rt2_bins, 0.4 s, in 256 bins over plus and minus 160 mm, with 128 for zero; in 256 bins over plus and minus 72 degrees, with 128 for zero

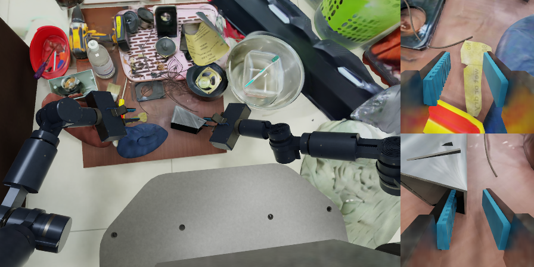R 426 -26 32, 33 59 -74, 83 -55 -7, 25. L 473 230 33, 22 -63 -75, -95 -31 -1, 32. Camera 179 112 974, 21 -12 -97, -10 -99 10

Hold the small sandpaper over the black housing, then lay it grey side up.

0 128 128 128 128 128 128 188 126 131 126 127 127 126 172
